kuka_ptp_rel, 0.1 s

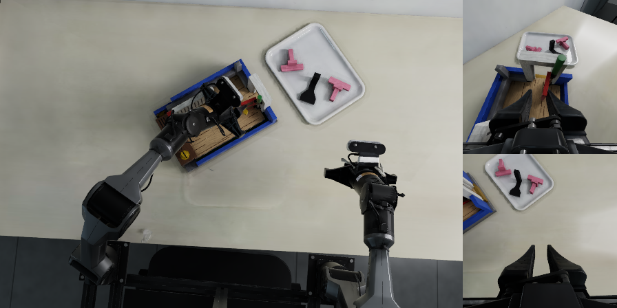R joints -4 74 -47 2 47 -5, 280 -318 156, 39 0 -92, -2 -100 -1, 24. L joints -31 119 -81 -49 21 59, 433 -23 106, 45 -55 -70, -76 -65 2, 29. Camera 127 -26 1315, 14 1 -99, 7 -100 0

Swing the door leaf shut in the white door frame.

R: GRIP(25.0)
L: PTP_REL {A1 -0.26, A2 0.35, A3 -1.17, A4 4.30, A5 0.44, A6 -5.05}
L: GRIP(30.3)
